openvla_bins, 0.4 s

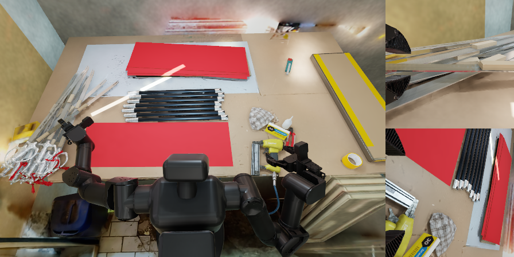R 422 115 1043, -31 -33 89, 92 -33 21, 105. L -834 -30 1283, -73 -28 62, 26 73 63, 34. Camera 1169, 0 -52 -85

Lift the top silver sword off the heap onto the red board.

128 128 128 128 128 128 255 120 125 135 128 128 128 79
